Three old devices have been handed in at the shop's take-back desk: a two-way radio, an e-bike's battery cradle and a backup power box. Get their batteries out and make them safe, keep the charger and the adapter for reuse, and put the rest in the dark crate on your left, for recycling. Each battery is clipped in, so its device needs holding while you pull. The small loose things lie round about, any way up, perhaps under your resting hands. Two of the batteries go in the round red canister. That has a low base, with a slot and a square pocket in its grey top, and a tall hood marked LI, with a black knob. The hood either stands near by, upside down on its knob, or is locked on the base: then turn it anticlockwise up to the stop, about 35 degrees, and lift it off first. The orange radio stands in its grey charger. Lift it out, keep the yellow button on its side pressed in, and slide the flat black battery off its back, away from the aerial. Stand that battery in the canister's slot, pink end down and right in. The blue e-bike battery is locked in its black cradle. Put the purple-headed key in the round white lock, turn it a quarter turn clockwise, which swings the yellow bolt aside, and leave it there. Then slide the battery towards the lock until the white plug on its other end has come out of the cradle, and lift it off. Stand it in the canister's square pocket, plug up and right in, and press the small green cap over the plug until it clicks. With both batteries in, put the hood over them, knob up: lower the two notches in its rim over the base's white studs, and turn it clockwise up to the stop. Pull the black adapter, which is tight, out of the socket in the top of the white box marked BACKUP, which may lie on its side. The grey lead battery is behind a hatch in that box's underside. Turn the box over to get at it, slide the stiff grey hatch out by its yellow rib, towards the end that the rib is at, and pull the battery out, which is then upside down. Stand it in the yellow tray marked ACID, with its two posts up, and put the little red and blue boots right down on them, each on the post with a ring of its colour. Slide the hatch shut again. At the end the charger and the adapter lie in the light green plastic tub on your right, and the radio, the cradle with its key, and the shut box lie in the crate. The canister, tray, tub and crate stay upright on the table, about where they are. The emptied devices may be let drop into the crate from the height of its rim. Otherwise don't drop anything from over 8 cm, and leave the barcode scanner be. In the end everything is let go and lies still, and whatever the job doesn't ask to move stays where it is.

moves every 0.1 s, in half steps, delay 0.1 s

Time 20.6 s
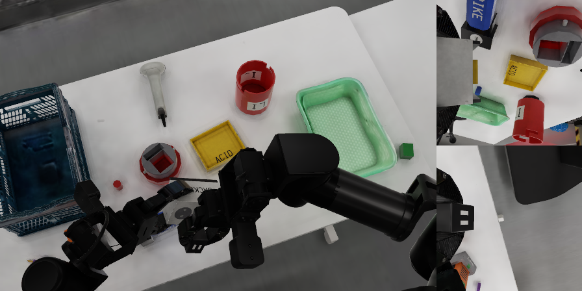C569 R491743293460589477410458496034e594693280 L482756316562561550536422550072e419710205

R547496508503510495490
R547498510503510495490
R558498515504512491490
R571498520504514489490
R547498512504510493490
